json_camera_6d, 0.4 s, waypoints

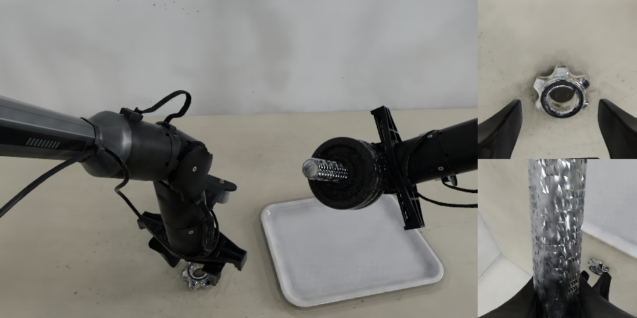R 162 30 478, -70 30 65, 16 95 -27, 21. L -67 165 499, 1 76 65, 91 27 -33, 66. Camera 487, -2 -75 -66
{"right": {"position": [0.162, 0.030, 0.478], "rotation": [0.699, 0.087, 0.710, 0.156, 0.950, -0.270], "gripper": 0.021}, "left": {"position": [-0.067, 0.165, 0.499], "rotation": [0.424, -0.592, 0.685, 0.906, 0.271, -0.326], "gripper": 0.066}}

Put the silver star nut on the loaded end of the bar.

{"right": {"position": [0.159, 0.025, 0.475], "rotation": [0.688, 0.106, 0.718, 0.134, 0.954, -0.270], "gripper": 0.000}, "left": {"position": [-0.064, 0.178, 0.513], "rotation": [0.407, -0.617, 0.673, 0.913, 0.254, -0.320], "gripper": 0.065}}
